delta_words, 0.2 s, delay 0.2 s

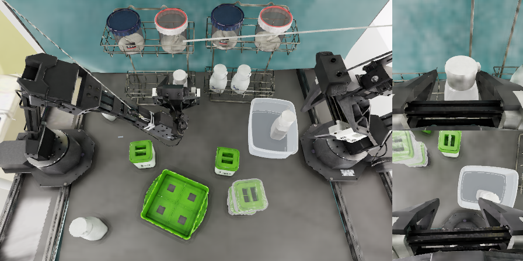R 256 433 243, -42 91 -1, 0 1 100, 62. L -68 564 490, 1 -4 100, 100 2 -1, 59. Camera 701, -1 89 45, 100 1 0

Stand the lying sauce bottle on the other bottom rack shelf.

R right 0 open 1 L up 27 near 24 tipaway 1 tipright 1 open 1
